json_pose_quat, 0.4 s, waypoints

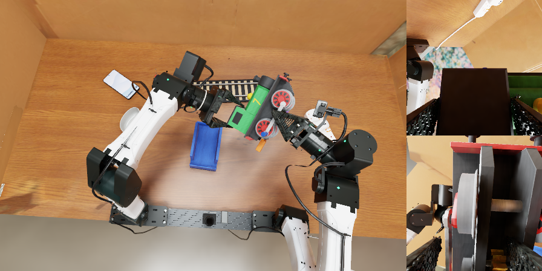R 271 -160 354, 68 72 -9, 37 -45 -81, 57. L 297 -52 283, -20 -90 -40, 77 -39 50, 62. Camera 28 31 901, 31 1 -95, 5 -100 1
{"right": {"position": [0.271, -0.160, 0.354], "rotation": [0.521, -0.737, 0.052, -0.426], "gripper": 0.057}, "left": {"position": [0.297, -0.052, 0.283], "rotation": [0.451, 0.773, 0.318, -0.314], "gripper": 0.062}}

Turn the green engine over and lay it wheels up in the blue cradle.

{"right": {"position": [0.280, -0.162, 0.334], "rotation": [0.517, -0.746, 0.083, -0.412]}, "left": {"position": [0.296, -0.052, 0.284], "rotation": [0.452, 0.772, 0.315, -0.318], "gripper": 0.044}}
